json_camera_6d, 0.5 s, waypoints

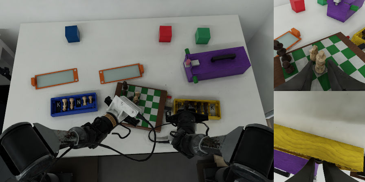R 189 63 859, 20 -42 89, -96 7 25, 12. L -14 40 835, 56 -44 70, 77 59 -24, 23. Camera 853, 0 -37 -93
{"right": {"position": [0.189, 0.063, 0.859], "rotation": [0.170, 0.905, 0.389, -0.965, 0.073, 0.252], "gripper": 0.012}, "left": {"position": [-0.014, 0.040, 0.835], "rotation": [0.312, -0.675, -0.669, 0.766, 0.595, -0.243], "gripper": 0.023}}

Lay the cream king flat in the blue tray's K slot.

{"right": {"position": [0.188, 0.064, 0.859], "rotation": [0.170, 0.905, 0.389, -0.965, 0.073, 0.252], "gripper": 0.027}, "left": {"position": [-0.014, 0.040, 0.835], "rotation": [0.312, -0.675, -0.669, 0.766, 0.595, -0.243], "gripper": 0.000}}
